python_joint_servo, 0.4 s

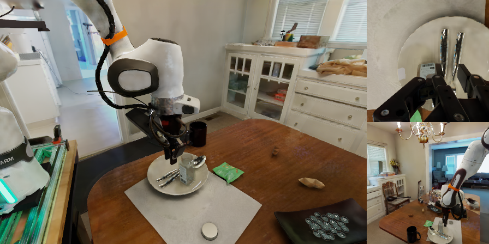R joints -20 9 7 -150 -2 160 -26, 421 -86 120, -2 0 -100, -26 97 0, 27. Camera 285 -527 485, 34 82 -46, 92 -39 -2
arm.servo_j([-0.341, 0.159, 0.129, -2.623, -0.042, 2.801, -0.452])
arm.gripper.move(0.027)

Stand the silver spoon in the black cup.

arm.servo_j([-0.327, 0.257, 0.102, -2.639, -0.080, 2.920, -0.436])
